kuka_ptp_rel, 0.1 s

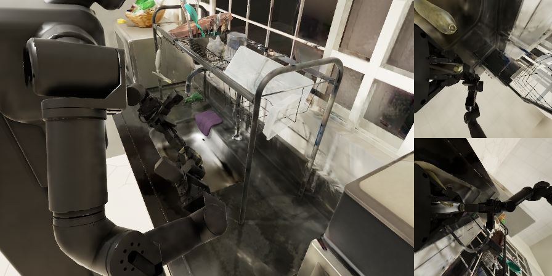R joints 9 -34 24 -89 29 -52 21, 259 -4 170, 25 96 -16, 70 -7 71, 25. L joints 17 36 -14 -115 43 32 -48, 256 16 178, 12 -97 -21, -71 -23 66, 25. Camera 16 -685 768, 35 72 -59, 90 -44 0

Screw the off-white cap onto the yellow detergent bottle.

R: PTP_REL {A1 0.00, A2 0.00, A3 0.00, A4 0.00, A5 0.00, A6 0.08, A7 0.00}
R: GRIP(42.1)
L: GRIP(0.0)
